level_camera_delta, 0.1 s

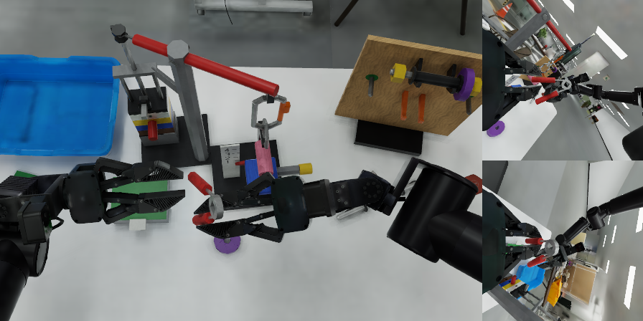R -55 715 159, -96 26 -11, -17 -22 96, 17. L -101 709 211, 99 5 11, 6 59 -81, 26. Camera 1012, 0 94 33, 100 0 0

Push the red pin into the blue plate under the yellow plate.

R541503510492521499487 L477505502495494503503
